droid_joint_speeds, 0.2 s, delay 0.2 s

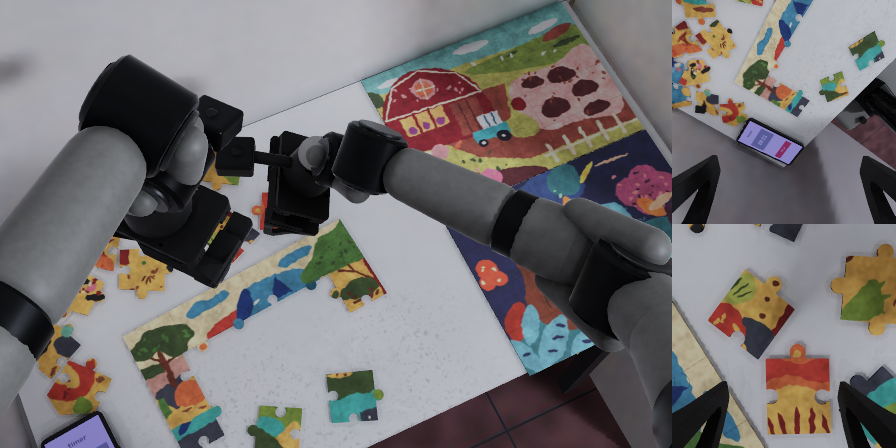R joints -43 11 -51 -71 7 44 -43, 540 35 47, 14 44 -89, 95 -32 -1, 69. L joints -99 42 -78 -93 84 82 -19, 395 147 315, -2 -3 -100, -69 -73 3, 89. Camera 46 102 1095, 39 -12 -91, -28 -96 0

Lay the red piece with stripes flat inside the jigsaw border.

[0.01, -0.07, 0.04, 0.16, -0.08, -0.10, -0.04, 0.23, 0.00, 0.00, 0.00, 0.00, 0.00, 0.00, 0.00, 0.01]
